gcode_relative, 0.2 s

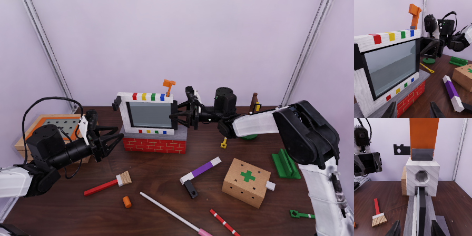R 415 8 212, 4 100 1, 100 -4 4, 36. L 299 183 222, 61 -79 -2, -79 -61 0, 38. Camera -158 -20 663, 77 2 -64, 2 -100 -1

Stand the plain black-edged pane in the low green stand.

T1 G91 G1 X1.3 Y11.1 Z-3.0 A0.0 B0.0 C0.0 S37.3
T2 G91 G1 X0.0 Y0.0 Z0.0 A0.0 B0.0 C0.0 S39.0
